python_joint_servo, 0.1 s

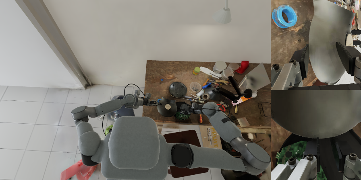R joints -145 3 85 102 30 3 -46, 367 -339 68, 26 50 -83, 96 -21 18, 20. L joints 15 -60 45 -101 -127 23 -27, 392 -184 95, 8 -82 -57, -17 -57 80, 40. Camera -22 -10 1233, 43 3 -90, 4 -100 -1
right.servo_j([-2.527, 0.059, 1.476, 1.779, 0.527, 0.048, -0.805])
right.gripper.move(0.020)
left.servo_j([0.266, -1.046, 0.794, -1.764, -2.221, 0.402, -0.464])
left.gripper.move(0.040)

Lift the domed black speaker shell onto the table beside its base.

right.servo_j([-2.541, 0.135, 1.461, 1.974, 0.525, -0.089, -0.676])
left.servo_j([0.249, -0.961, 0.795, -1.779, -2.204, 0.531, -0.377])
left.gripper.move(0.036)
